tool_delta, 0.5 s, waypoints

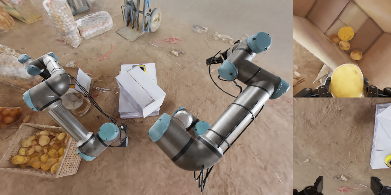R 419 583 533, 0 88 47, -100 -1 1, 87. L -888 953 662, 15 99 -2, 80 -11 59, 58. Camera 1299, -1 89 45, 100 2 0

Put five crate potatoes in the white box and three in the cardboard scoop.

R500500500500500500501 L535593510497495478461
